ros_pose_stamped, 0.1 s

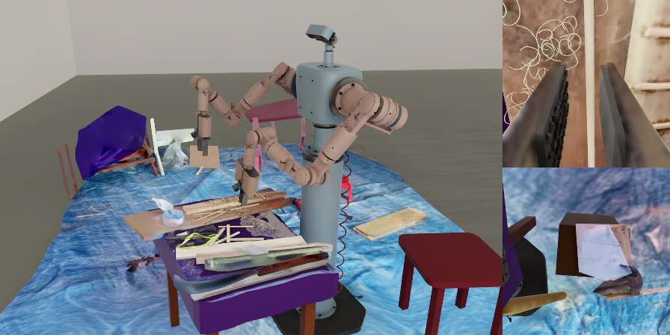R 435 -421 186, 5 0 -100, 1 -100 0, 82. L 351 -59 53, 4 -27 -96, 12 -96 27, 15. Camera 942 1679 882, -32 -88 -34, -94 34 0
right_pose: {position: {x: 0.4352, y: -0.4210, z: 0.1857}, orientation: {x: -1.000, y: -0.005, z: -0.023, w: 0.002}}
right_gripper: {position: 0.0817}
left_pose: {position: {x: 0.3507, y: -0.0586, z: 0.0526}, orientation: {x: 0.989, y: 0.060, z: 0.010, w: 0.135}}
left_gripper: {position: 0.0145}

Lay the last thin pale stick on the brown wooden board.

left_pose: {position: {x: 0.3658, y: -0.0155, z: 0.0614}, orientation: {x: 0.995, y: -0.032, z: 0.008, w: 0.090}}
left_gripper: {position: 0.0137}
